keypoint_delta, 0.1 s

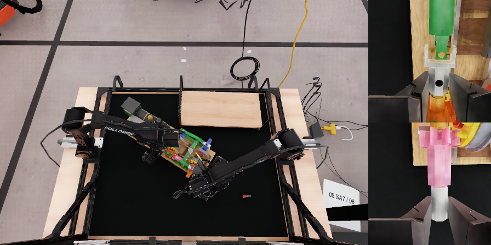R 101 980 179, -6 98 21, 53 -14 84, 15. L -114 981 317, 6 99 14, 54 -15 83, 18. Camera 1043, -1 91 41, 100 1 0

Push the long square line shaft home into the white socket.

R499500501507498512492502488 L498500501510497512494502487
